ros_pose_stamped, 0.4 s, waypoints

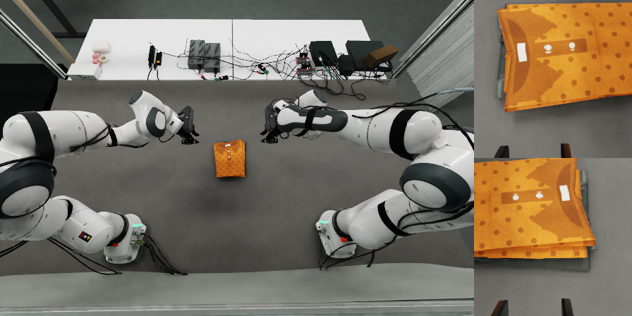R 421 -165 196, 1 47 -88, 100 0 1, 40. L 420 180 192, 0 -47 -89, -100 -1 0, 40. Camera -63 -5 1060, 39 -2 -92, -2 -100 2
right_pose: {position: {x: 0.4212, y: -0.1651, z: 0.1959}, orientation: {x: -0.685, y: -0.687, z: -0.175, w: 0.169}}
right_gripper: {position: 0.0401}
left_pose: {position: {x: 0.4203, y: 0.1796, z: 0.1921}, orientation: {x: 0.689, y: -0.684, z: 0.169, w: 0.170}}
left_gripper: {position: 0.0396}

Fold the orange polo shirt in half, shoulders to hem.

right_pose: {position: {x: 0.4214, y: -0.1660, z: 0.1915}, orientation: {x: -0.687, y: -0.685, z: -0.170, w: 0.172}}
left_pose: {position: {x: 0.4213, y: 0.1789, z: 0.1933}, orientation: {x: 0.689, y: -0.684, z: 0.170, w: 0.170}}
left_gripper: {position: 0.0402}
